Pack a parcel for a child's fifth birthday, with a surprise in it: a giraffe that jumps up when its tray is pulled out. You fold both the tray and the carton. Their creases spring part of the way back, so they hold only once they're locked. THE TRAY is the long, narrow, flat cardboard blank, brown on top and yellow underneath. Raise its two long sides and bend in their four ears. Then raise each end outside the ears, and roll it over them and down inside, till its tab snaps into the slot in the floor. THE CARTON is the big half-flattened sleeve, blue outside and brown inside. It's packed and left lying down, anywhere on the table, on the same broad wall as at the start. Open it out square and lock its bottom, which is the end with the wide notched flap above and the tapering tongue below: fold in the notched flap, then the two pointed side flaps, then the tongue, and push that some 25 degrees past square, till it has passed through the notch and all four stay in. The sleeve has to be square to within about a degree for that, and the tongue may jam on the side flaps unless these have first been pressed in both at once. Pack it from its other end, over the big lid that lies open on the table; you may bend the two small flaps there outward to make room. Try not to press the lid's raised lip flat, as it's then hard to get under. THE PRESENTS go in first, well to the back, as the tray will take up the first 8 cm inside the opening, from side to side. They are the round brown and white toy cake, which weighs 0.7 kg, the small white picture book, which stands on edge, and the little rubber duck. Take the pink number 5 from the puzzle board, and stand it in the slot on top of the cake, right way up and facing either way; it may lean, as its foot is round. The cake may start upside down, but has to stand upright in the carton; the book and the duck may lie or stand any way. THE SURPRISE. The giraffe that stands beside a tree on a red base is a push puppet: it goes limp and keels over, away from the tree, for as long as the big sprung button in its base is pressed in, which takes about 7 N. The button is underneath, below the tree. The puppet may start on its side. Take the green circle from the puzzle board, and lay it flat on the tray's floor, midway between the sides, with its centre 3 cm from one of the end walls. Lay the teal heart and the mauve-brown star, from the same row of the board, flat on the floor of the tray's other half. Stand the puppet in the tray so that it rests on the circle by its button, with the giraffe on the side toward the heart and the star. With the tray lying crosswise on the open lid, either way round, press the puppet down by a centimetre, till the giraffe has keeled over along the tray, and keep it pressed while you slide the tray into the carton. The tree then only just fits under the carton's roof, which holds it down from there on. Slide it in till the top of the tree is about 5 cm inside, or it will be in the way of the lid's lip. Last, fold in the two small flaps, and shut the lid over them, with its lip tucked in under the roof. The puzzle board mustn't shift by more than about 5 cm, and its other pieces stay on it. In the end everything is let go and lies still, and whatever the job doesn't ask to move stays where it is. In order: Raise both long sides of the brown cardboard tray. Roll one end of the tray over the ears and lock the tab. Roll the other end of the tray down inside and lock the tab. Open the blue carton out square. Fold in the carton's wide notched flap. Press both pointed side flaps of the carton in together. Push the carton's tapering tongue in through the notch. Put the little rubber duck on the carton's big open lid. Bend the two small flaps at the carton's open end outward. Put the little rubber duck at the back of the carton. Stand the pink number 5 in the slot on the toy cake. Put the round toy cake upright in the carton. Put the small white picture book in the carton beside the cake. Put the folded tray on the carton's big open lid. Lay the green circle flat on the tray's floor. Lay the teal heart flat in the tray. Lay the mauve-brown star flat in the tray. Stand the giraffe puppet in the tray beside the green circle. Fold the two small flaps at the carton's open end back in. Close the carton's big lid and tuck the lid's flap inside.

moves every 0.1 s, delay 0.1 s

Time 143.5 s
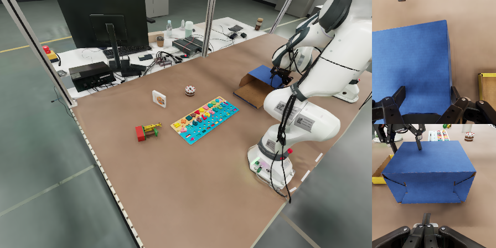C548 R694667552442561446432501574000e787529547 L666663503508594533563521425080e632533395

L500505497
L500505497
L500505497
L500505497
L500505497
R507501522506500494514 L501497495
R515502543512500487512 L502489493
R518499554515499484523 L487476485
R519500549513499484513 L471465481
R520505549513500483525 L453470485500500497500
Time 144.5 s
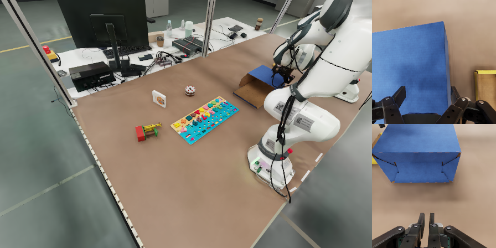C548 R701668571456581460433500574021e790528546 L661656499507594532563521425080e627530390

R520503551513500484516 L452479494500500494500
R518502551513500484525 L450492510501500493508
R520503551513500484520 L450496518502501493508
R520504553513499483523 L452498514502501492507
R519504552514500483514 L453499508501501492500
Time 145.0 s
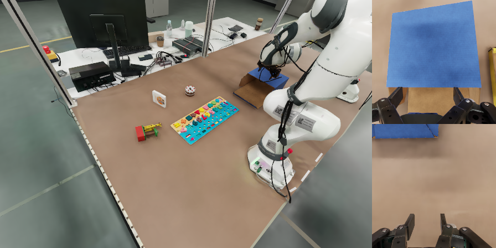C548 R711669598481597483433500574051e789529548 L634650502517592534565515426088e614526383

R519503552514500483525 L457499494501501492500
R519502551514500483517 L457497485501501493500
R512502531508500490510 L459497471502501493500
R504501511502500496500 L460497465502500492500
R499501496 L462498459502500492500
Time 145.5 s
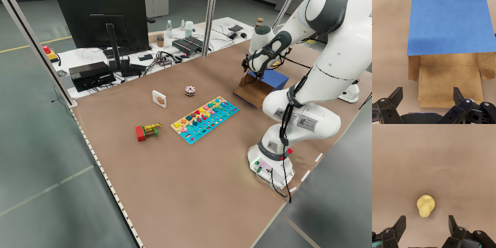C548 R717669617501600500433500574076e786531553 L614650495527590535566509426088e607525378

L463498458502501493500
L462500457501501493500e478501460
L462501458501501493500e484503462
L460508465502501493500
L461515471502501493500
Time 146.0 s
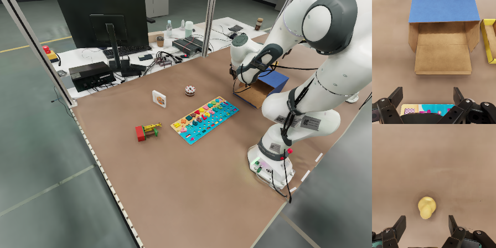C548 R717669616501600500433501574076e786531553 L591652472539584538567502426088e595525360

L476512485501501495500
L494503498
L505497505
hold
hold
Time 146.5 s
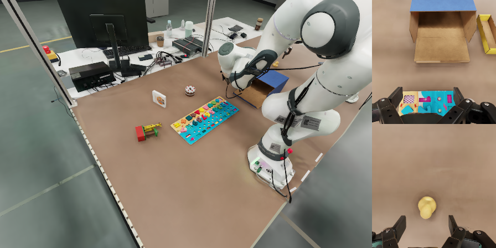C548 R717670616501600500433501574076e786531553 L585655468543582538566499425088e592526359

hold
hold
hold
hold
hold
hold
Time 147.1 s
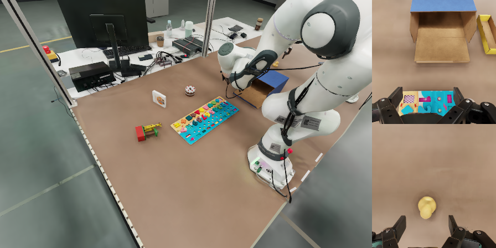C548 R717670616501600500433501574076e785532553 L585655468543582538567499425088e592526359

R501514499
R502525498
R502525499
R501518500
R500512499
R500515499
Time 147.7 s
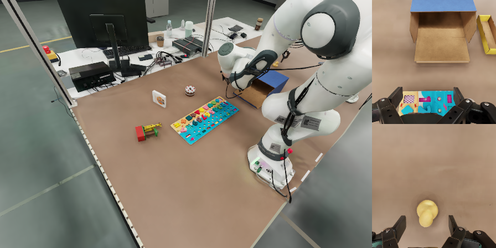C548 R718679615501600499433501574076e781534556 L585655468543582538567499425088e592526359

R500514499
R500508500
R500506500
R500508500
R500509500
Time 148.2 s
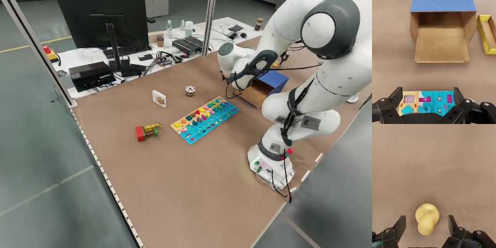C548 R718685615501600499433501574076e778536558 L585655468543582538567500425088e592526359

R499507500
R499505501
R499503501500500501460
R500501501500500501460
R500500500500500500460
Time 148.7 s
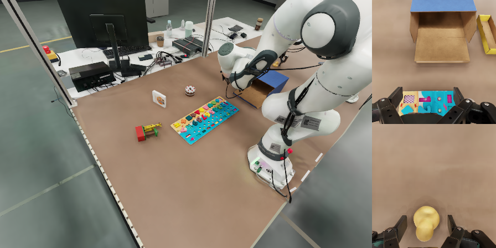C548 R718687615501600499433501574068e777537560 L585655468543582538567500425088e592526359

R500500499501500500460
R500500499501500500460
R500500500501500500460
R501499501500500500463
R501499501500500500463
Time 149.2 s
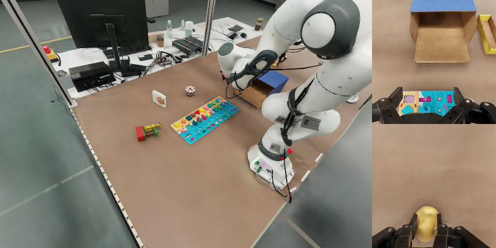C548 R718687615500600499433501574037e777537560 L585655468543582538567500425088e592526359

R501499500500500500463
hold
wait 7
R500486500
R500471500
R499453497
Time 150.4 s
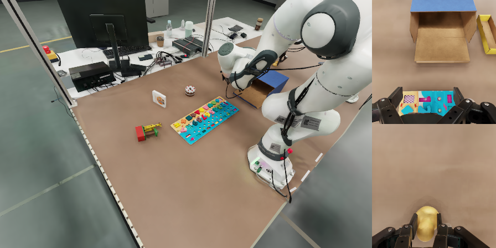C548 R717682615500600499433500574036e780535557 L585655467543582538567500425088e592526359

R498448496
R497445495499500500490
R497444495
R495447491499500501490
R491453487
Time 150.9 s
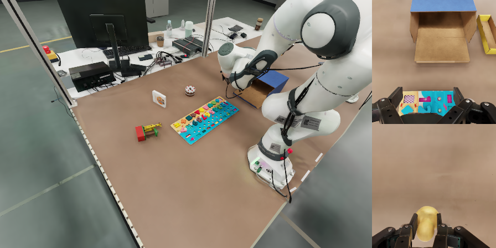C548 R715653612498600498433500574036e793527547 L585655468543582538567500425088e592526359

R485470480
R481482476499500500490
R484492479
R484495479
R482497476499500500490
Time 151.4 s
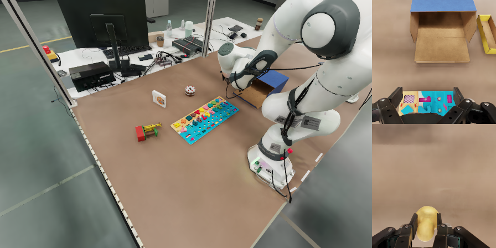C548 R708643602497600497433500574036e797525541 L585655467543582538567500425088e592526359

R477500470
R484500481
R485500484500501501490
R483500480
R476501470
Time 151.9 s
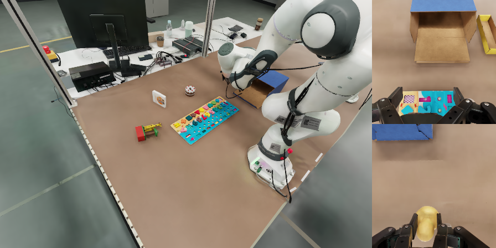C548 R698643589496600496433500574036e795526540 L585655467543582538567500425088e592526359

R483501479
R485501484499500500490
R483500481
R476500470
R483500479
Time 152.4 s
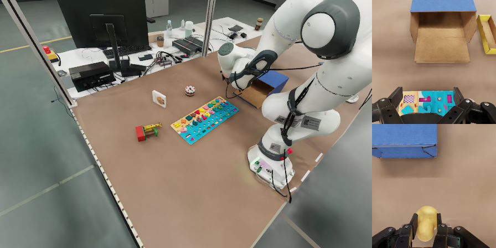C548 R688643575496600495433501574036e792526539 L585655467543582538567500425088e592526359

R486501484500500501490
R483500481
R475500470
R482501479
R485501485
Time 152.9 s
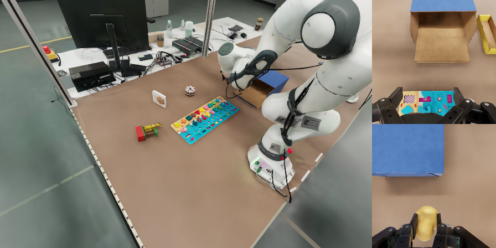C548 R680643564495600494433500574035e789527538 L585655467543582538567500425088e592526359

R483500481499500500490
R476500470
R483501480
R485501484
R482499480500501501490
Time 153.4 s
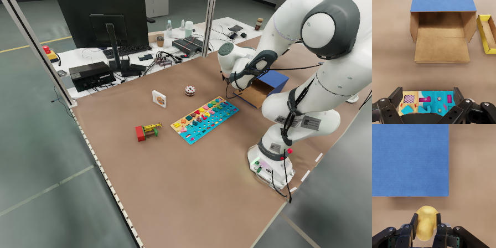C548 R672644553494600493433501574035e784529538 L585655467543582538567500425088e592526359

R476499470
R483501481
R484501485500500500468
R481501480500500500477
R476500470500500500486
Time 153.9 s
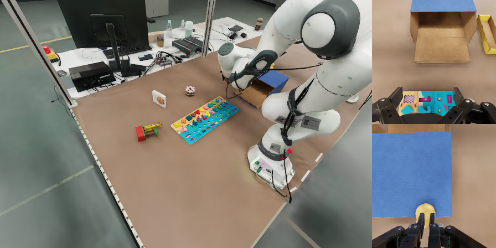C548 R663643541493599492433501574010e779531537 L585655467543582538567500425088e592526359

R484501480500500500493
R485500484
R482499480
R475500469
R482502480
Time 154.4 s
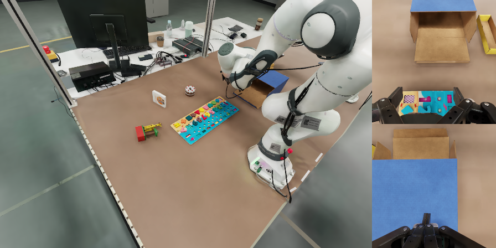C548 R653643526492599492433501574000e771535536 L585655467543582538567500425088e592526359

R484501485500500501500
R482499481
R476500470
R483502480
R483501485500500500500
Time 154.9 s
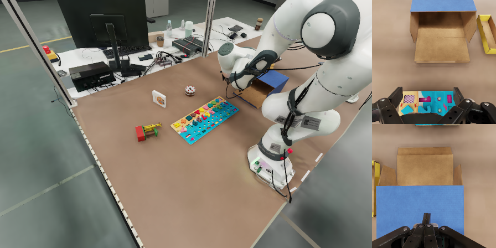C548 R644644514491599491433500574000e763540533 L585655467543582538567500425088e592526359

R481499482
R476499470499500500500
R483502479
R484504485
R482507483500501501500
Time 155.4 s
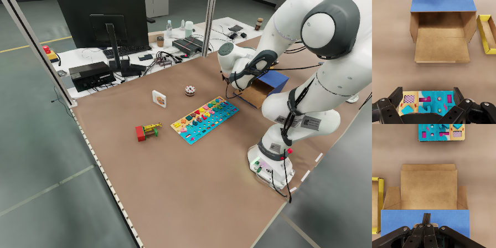C548 R636644504491599490433501574000e755547530 L585655467543582538567500425088e592526359

R479509474
R483520481e481521498
R486526490e483520501
R489527493500500501500
R491529493
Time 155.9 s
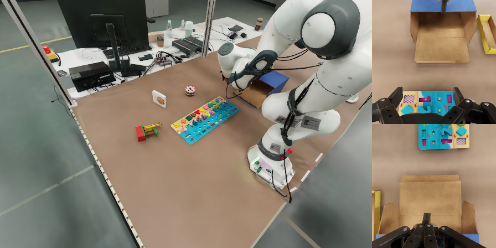C548 R629653494490599490433501574000e749554529 L585655467543582538567500425088e592526359

R495530495500500501500
R496536499
R496527500
R496524499500500501500
R496524498
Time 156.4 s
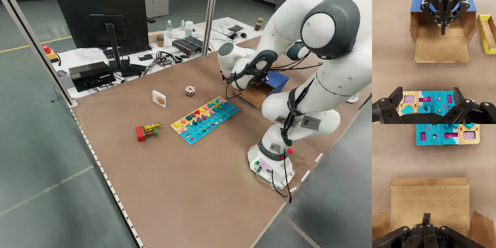C548 R627668492489599489433501574000e743562528 L585655467543582538567500425088e592526359

R496531499499501501500
R496524500
R497514501
R498510501
R498514501
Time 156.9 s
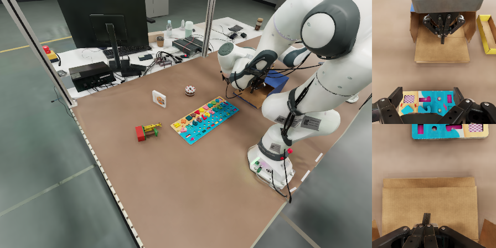C548 R627679491488599488433501574000e740566528 L585655467543582538567500425088e592526359

R497514501
R498509501
R498506501
R498507501
R498508502
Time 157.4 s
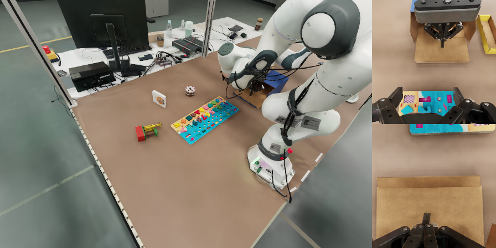C548 R627684491488599488433501574000e739569527 L585655467543582538567500425088e592526359

R498508501
R498505501
R498502501
R498501502
R499500502
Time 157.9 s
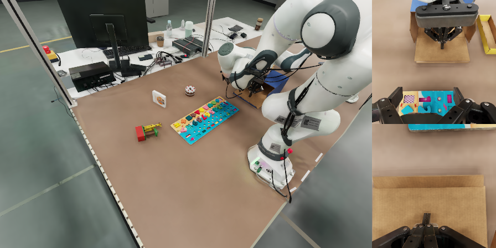C548 R627686491488599488433501574000e740568527 L585655467543582538567500425088e592526359

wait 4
R499479502
R500458502
R503440502501503499514
R505440502501505498505
R504445502500505499507
R503444502500505499500
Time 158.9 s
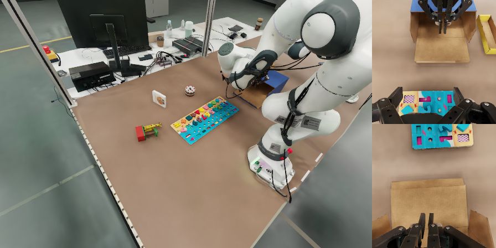C548 R627660492487599490437500578006e746558527 L585655467543582538567500425088e592526359

R503442503500505498508
R503441502501504498505
R503445504500504498508
R504448507500505498500
R504452513500505498508
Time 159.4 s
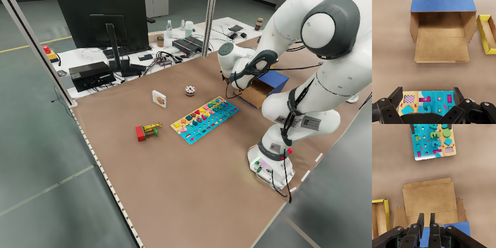C548 R628630494488599492445500583019e752550527 L585655467543582538567500425088e592526359

R504456516500505499500
R506462520500505499508
R508466524500505498500
R509472530500505498507
R509476534500504498500
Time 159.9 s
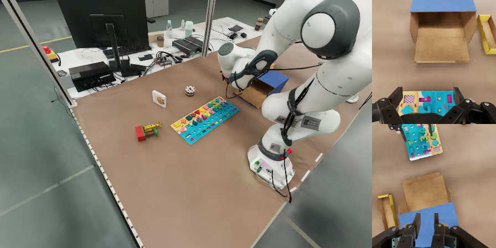C548 R630611505489599494452500588028e756546529 L585655467543582538567500425088e592526359

R511484541500504499508
R513489546500504499505
R516497552500504499508
R518500553500504499500
R521501550500505499508
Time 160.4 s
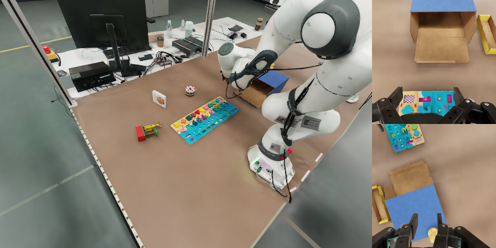C548 R636605529491600496460500592039e762541535 L585655467543582538567500425088e592526359

R524500548500505499505
R529500545500504499508
R531501545499504499500
R535501543499504500507
R536501541500504500500
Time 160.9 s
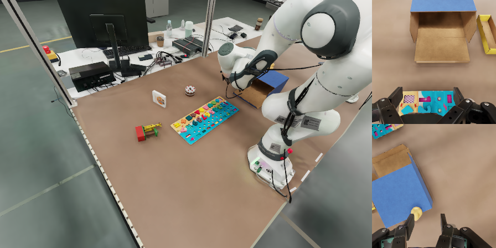C548 R651605557493600497470500595050e775533539 L585655467543582538567500425088e592526359

R540501538500504499509
R541501536500504499505
R544500536500505500508
R546500535500505500500
R545502533499504499508
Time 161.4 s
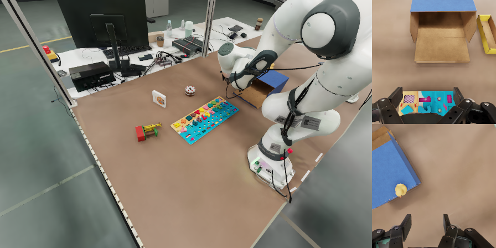C548 R671605576494600499478500598061e788528539 L585655467543582538567500425088e592526359

R542505533499504499505
R539511530500504499512
R537513527500504500508
R532518524500504500506
R529523524500505499500
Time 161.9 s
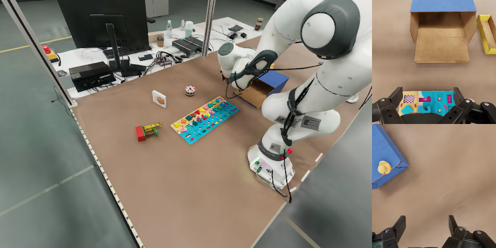C548 R692609593496600499487501599076e799525538 L585655467543582538567500425088e592526359

R524530519500505499500
R521533517501504499500
R517539513501504500500
R513544511500504499500
R507552507500505499500
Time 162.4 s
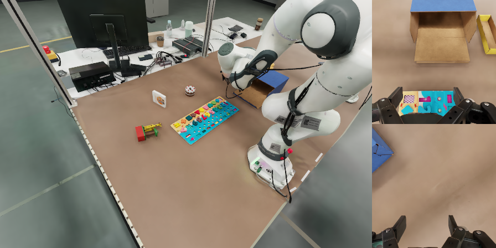C548 R704626602498600500495500600076e800525539 L585655467543582538567500425088e592526359

R502557506500505499500
R501559504501505500500
R502559504500505499500
R502558504500505499500
R501558504500505499500
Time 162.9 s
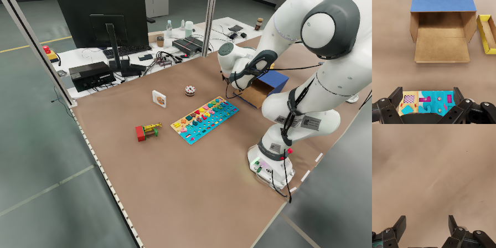C548 R706659605501600499506501600076e790528546 L585655467543582538567500425088e592526359

R499534503
R498510501
R498492500
R500496499
R500502499
